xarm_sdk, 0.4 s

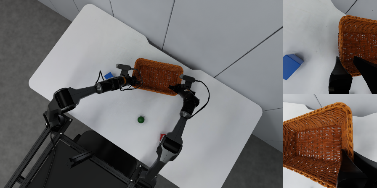R 552 -187 117, 35 39 -85, 33 -90 -28, 12. L 444 69 116, 49 -13 -86, 29 -91 31, 42. Camera 211 -145 1432, 14 9 -99, 54 -84 0
right.set_servo_cartesian([551.9, -187.3, 116.8, -161.9, -26.5, 11.8])
right.set_gripper_position(99)
left.set_servo_cartesian([443.7, 69.3, 115.6, 160.5, -24.0, 26.0])
left.set_gripper_position(357)

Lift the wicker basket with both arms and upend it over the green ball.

right.set_servo_cartesian([540.6, -182.1, 114.3, -159.6, -23.5, 12.2])
right.set_gripper_position(0)
left.set_servo_cartesian([450.0, 75.5, 115.6, 159.3, -23.7, 28.6])
left.set_gripper_position(424)
